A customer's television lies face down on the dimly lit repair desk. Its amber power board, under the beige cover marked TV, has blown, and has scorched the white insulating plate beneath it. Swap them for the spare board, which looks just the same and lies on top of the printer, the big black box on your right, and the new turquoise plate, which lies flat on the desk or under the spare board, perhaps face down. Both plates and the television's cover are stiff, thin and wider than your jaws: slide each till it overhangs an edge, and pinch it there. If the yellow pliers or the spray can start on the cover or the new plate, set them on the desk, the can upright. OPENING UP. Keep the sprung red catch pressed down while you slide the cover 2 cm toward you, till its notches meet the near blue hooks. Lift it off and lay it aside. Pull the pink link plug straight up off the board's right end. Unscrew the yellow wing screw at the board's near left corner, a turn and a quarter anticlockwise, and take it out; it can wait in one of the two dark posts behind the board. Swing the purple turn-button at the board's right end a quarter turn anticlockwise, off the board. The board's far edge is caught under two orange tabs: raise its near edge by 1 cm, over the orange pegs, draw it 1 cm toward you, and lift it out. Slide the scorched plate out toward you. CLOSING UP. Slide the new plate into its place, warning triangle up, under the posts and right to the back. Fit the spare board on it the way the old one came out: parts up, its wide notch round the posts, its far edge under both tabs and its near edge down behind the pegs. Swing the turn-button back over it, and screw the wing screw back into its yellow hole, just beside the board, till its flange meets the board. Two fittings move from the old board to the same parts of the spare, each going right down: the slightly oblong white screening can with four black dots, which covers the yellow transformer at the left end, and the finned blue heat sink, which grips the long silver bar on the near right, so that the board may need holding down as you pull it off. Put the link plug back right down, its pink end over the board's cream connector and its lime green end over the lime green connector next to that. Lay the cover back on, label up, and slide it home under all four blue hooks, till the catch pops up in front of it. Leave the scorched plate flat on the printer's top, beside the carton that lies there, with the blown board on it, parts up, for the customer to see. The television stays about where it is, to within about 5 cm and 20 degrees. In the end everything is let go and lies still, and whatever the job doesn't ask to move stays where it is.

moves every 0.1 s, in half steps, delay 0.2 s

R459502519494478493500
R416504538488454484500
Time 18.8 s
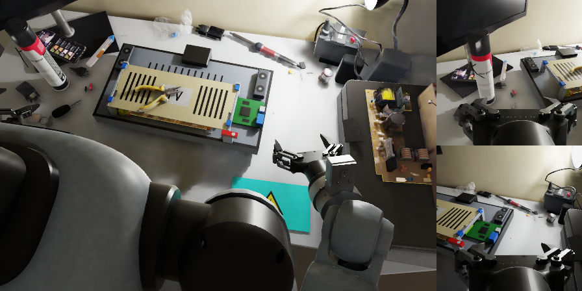C567 R544674333491557582599498512102e521636191 L381673360538556574590497456102e352627214

R392500552486442481492
R392500552486442481492e687478589
R394500551488442480490e699458619
R398504548486442481494
R400506548485444479493
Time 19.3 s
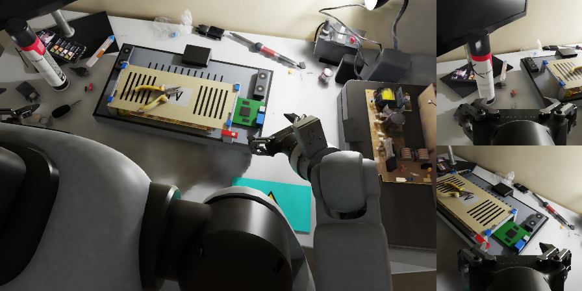C567 R520675344467569565583488554094e553630208 L381673360538556574590497456102e352627214

R409512542484442475495e657356739
R411510543484442475493e590392739
R403510553482436473495e556374783
R393512564480426465493e526350832
R384516572476412456495e491338872
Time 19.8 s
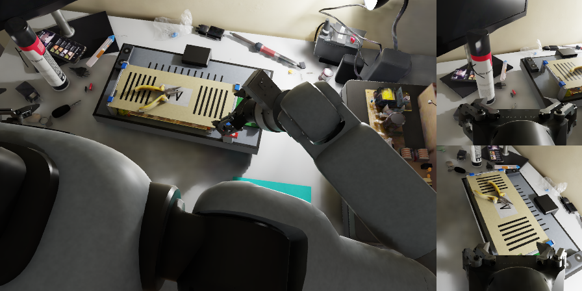C567 R494675353451576543556489582083e584613251 L381673360538556574590497456102e352627214

R378520581474400446493e449322905
R382524591476390434495e401300926
R392526599478384425493e349278923
R408526607483384420495e298268895
R466520599493414428500e323296785
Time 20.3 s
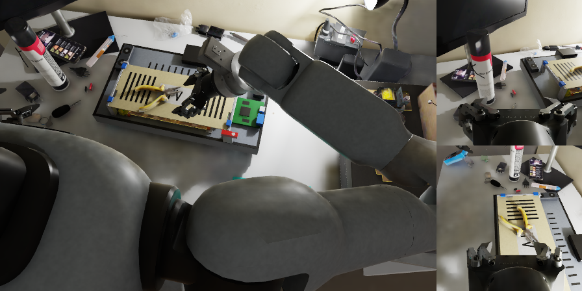C567 R466675358440579514518497598075e579607287 L381673360538556574590497456102e352627214

R514506585503454446500e376352657
R524494554506492478500
R515508503
R503504497
hold
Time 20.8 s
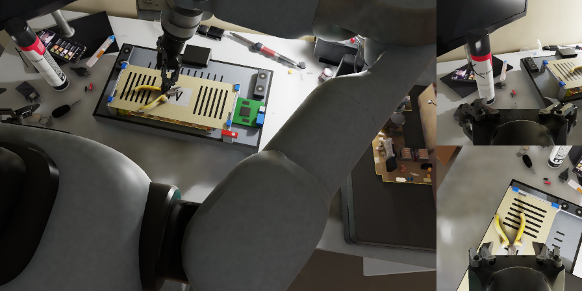C567 R462678371466594493481500598072e559584327 L381673360538556574590497456102e352627214

hold
R496518499500492500500
R490536500500484500500
R488544501500482498500
R490536502500486498500
R493528504500488500500
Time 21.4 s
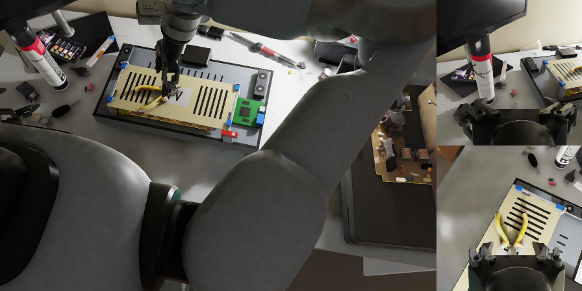C567 R460684370467594490471500596072e556585329 L381673360538556574590497456102e352627214

R497516503500494500500
R498514500500496500500e488494509
R496514501500494500500e486492509
R497514505502494498500
R497512505502494498500
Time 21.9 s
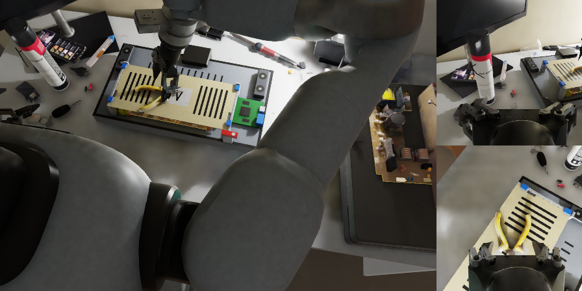C567 R459688370468594488465500594072e552587332 L381673360538556574590497456102e352627214

R497512503500494500500
R498514502500494500500
R498512502
R498506500
hold
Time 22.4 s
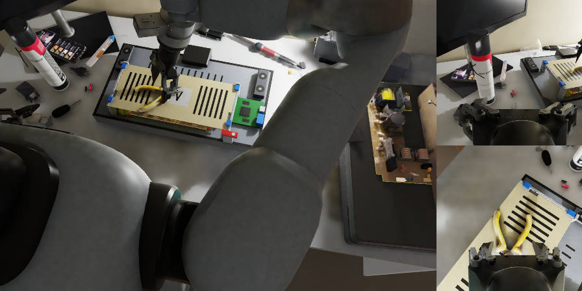C567 R458691371469594487461500592072e550587333 L381673360538556574590497456102e352627214

hold
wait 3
R500500500500498500460
R500500500500498500460
R500500500500500500460
R500500500500500500460
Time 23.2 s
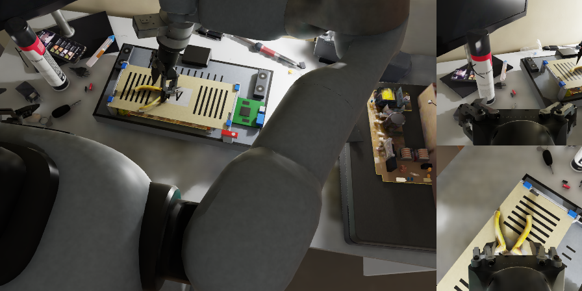C567 R458691371469594486460500592043e550587333 L381673360538556574590497456102e352627214

R500500500500500500462
R500500500500500500462
R500500500500500500462
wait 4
R500472500
R502444502
R537448511500508502490
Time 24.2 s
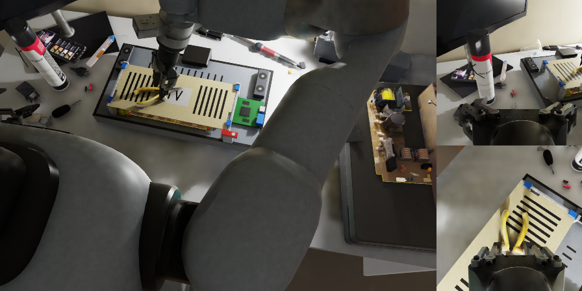C567 R458690370469594486460501592038e552586332 L381673360538556574590497456102e352627214

R574470519502514502490
R610494519500522500490
R621502521500522500490e573514438
R629506522500524500490e570520434
R623506523498524502490
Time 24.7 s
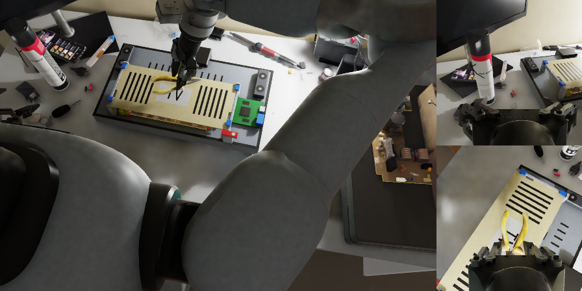C567 R481684375468594491474500597038e563583322 L381673360538556574590497456102e352627214

R624504525500524500490
R628506526500526500490
R630508523500524500490e541520442
R630506525500524500490e536524447
R624506525500526502490
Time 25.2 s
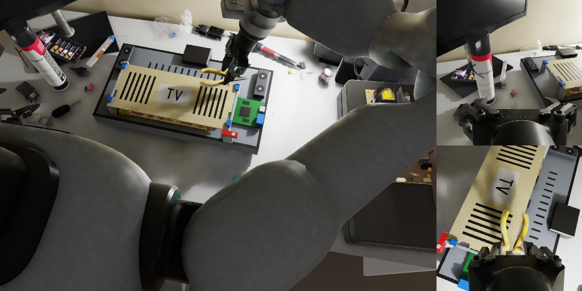C567 R512686381466594498494500600038e575586308 L381673360538556574590497456102e352627214

R626504526500526500490
R628506526500526500490
R628506526500526500490
R625512522500524500490
R619514522500522500490e504522489
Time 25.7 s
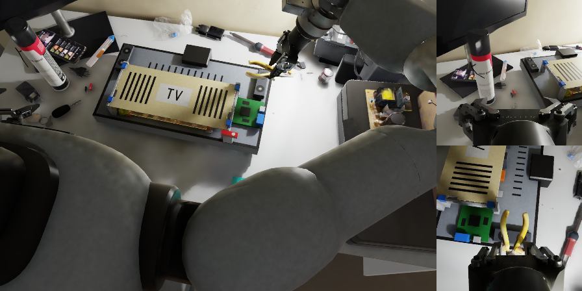C567 R539688386466594504513500599038e580589301 L381673360538556574590497456102e352627214

R585538515498516500490e498532500
R553558511500512502490
R519580504
R506588501
R498594500
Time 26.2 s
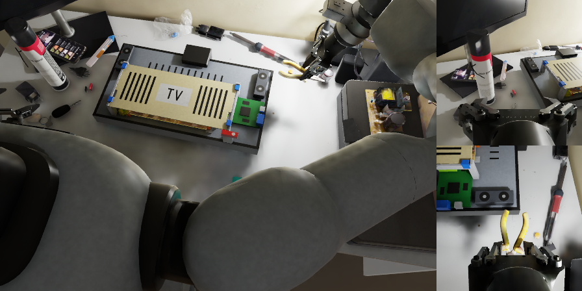C567 R558699390467594509525500597038e580596301 L381673360538556574590497456102e352627214

R500596498
R500558498
R502520498e494520501
R501498504e499510496
R498498502
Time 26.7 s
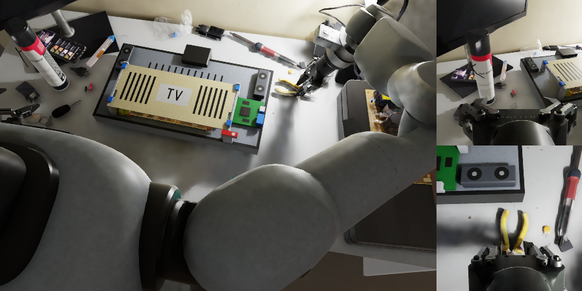C567 R558716390467594508525500597038e576604304 L381673360538556574590497456102e352627214

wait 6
R500504500
R500508500
R498512500
R496514501
R496510501
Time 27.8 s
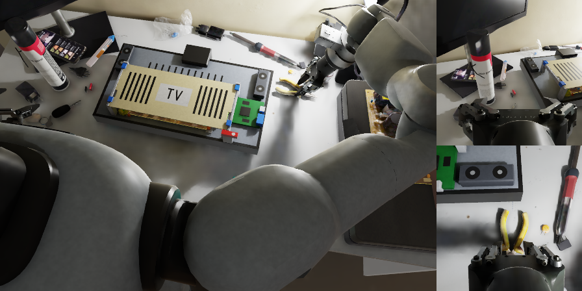C567 R558717390467594509525500597038e576605304 L381673360538556574590497456102e352627214

R500500500
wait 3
R500500500500500500516
R500500500500500500516
R500500500500500500514
R500502500500500500505
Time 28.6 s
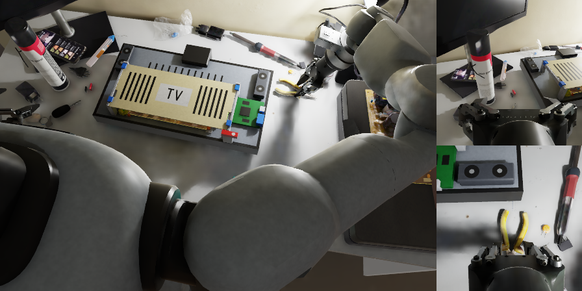C567 R558717390467594509525500597050e576605304 L381673360538556574590497456102e352627214

hold
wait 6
R498470500 L534502497490500480488
R498438500 L566504494479502459488
R496406480502500500475 L581502497475504452480e462516541
R490394455502500500475 L577504498474504452486e456510542
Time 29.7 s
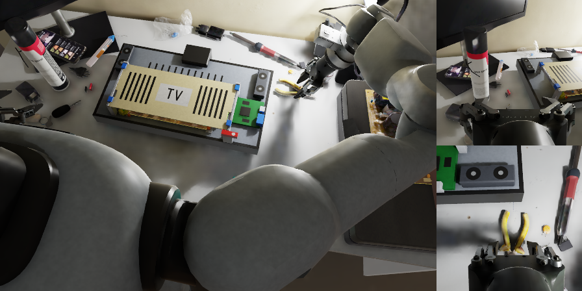C567 R558712390467594508525501597053e578603301 L388673359546555569588481457092e351629217

R476400438500500502463 L576510494474504454480
R464408438500500502476e536472419 L576510494474502454486
R443434434500502500477e528486420 L578510492472502453480e446490544
R429454433502506502488 L578510492474504452486e457500546
R408480423500506502500 L576512494474504454480
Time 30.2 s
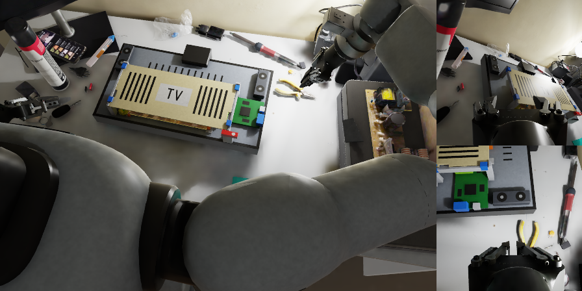C567 R553690377468594510529500596004e586594285 L409674358570544556568436465064e342633227

R401490421500510500500 L575512496474502454487
R393494421500510500500 L573514497474502452482e489526543
R393494419498508502500 L570522493472502453488e487522546
R395496418498508502500 L554544493472500457489
R395496420500510500500 L542560495475498458494
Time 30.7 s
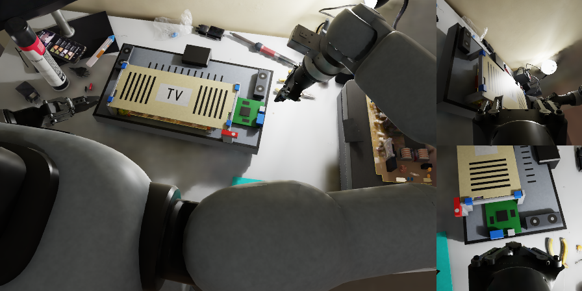C567 R530687359469594513539500592000e589590272 L429675356586521546533407482037e338638238

R395496418500510500500 L526582498475496458500e506536548
R402496415500512498500e487368546 L518594498475496458500e500534559
R436498432497508497500e489406535 L503572495484498481500
R476500454497502495500e491448516 L498536498493500497500
R499500484
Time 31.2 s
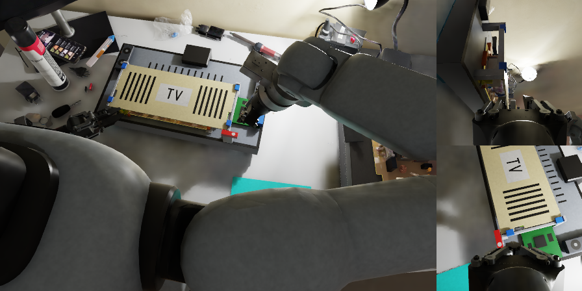C567 R508686344469594517547500588000e589579273 L436692355589501546500400500031e340646247

hold
hold
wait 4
R500508498 L518500508
R500516500 L536500517
R498518498 L543496521e495510534
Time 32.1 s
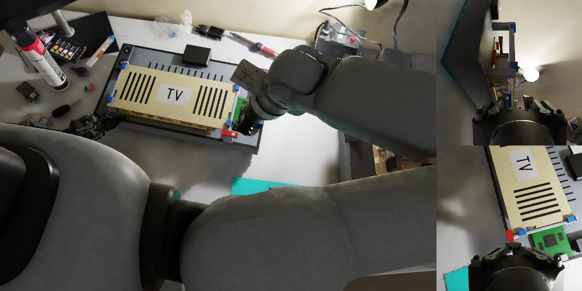C567 R507687342470594516547499588000e588573276 L438692356589501545501400500031e340647250

R500516500e491474524 L537496519e482500539
R500514498e489466527 L527500513
R506508499 L517500504
R502506500 L512498508e480490529
R500506502e490474521 L514500507e473488536
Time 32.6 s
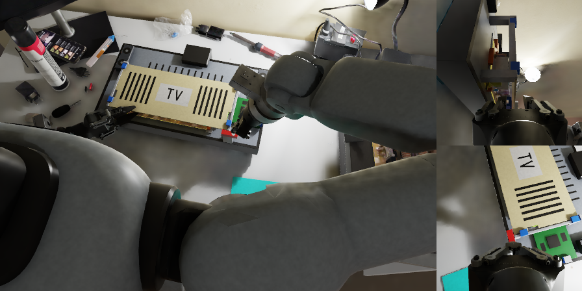C567 R507690342470594516546500589000e586569280 L445692360589500546500400500031e339649256

R500506500e487466525 L513502505
R504506501 L513502503
R502506502 L512500508e490496522
R500506500e488476519 L512498508e487494525
R500506500e485468524 L511500506
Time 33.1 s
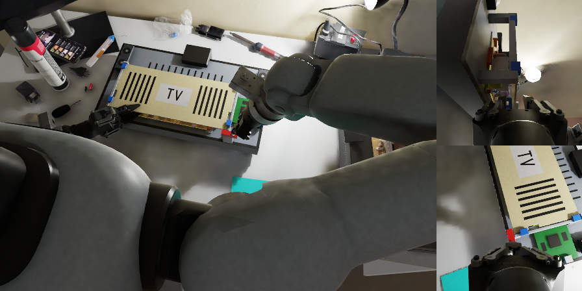C567 R507691342470594516546499589000e585565283 L448692361589500546500400500031e336648261

R504504499 L509500504
R504502499 L503500503
Re495492505 Le493496508
Re495492505 Le493496508
hold
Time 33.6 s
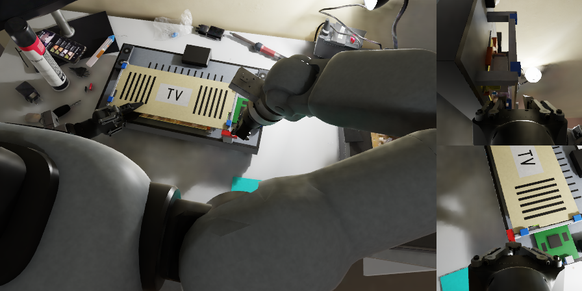C567 R507692342470594516547500588000e583562286 L449692362589501546500400500031e335648264

hold
hold
L500500500498498498468
L500500500498498498468
L502500500500500500479
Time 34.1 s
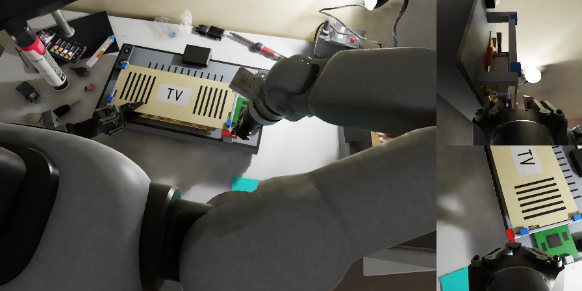C567 R507692342470594516547500588000e583561287 L449692362589501546500400501021e334647265

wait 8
R500502500
hold
hold
hold
R500502500
R500502500
hold
R500502500
hold
hold
R500502500
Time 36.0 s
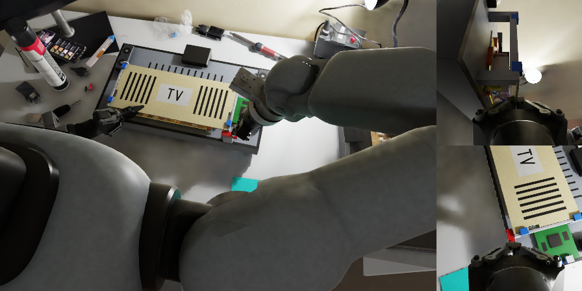C567 R507693342470594516547500588000e582562287 L449692362589501546500400501003e334647264

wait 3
R500502500
L500498498
L499498496
L498500488
L496500482e484486503
L496500480e483484506
L498500482
L499500484
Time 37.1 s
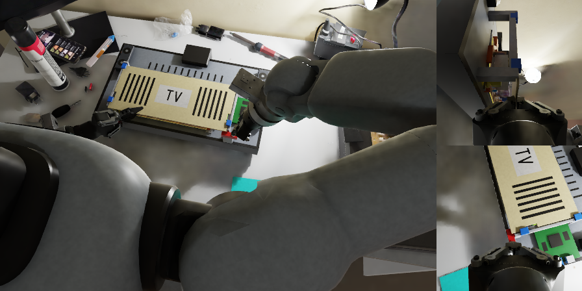C567 R507693342470594516547500588000e582562287 L448692360589501546501400501003e333645264

L499500484
L499500484
R500500500 L499500484
L500500490
R500498500 L499504494
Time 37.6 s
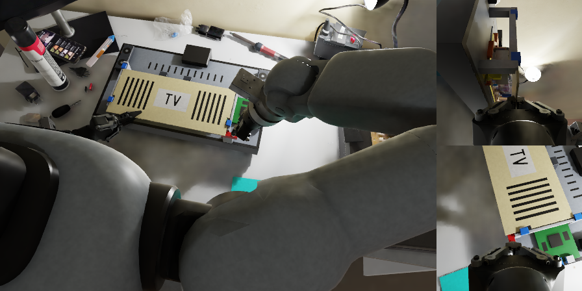C567 R507693342470594516547500588000e582562287 L448691357589500546500400501003e331644264

L499504494
L499504494
L499504496
L500504498
L500504498
hold
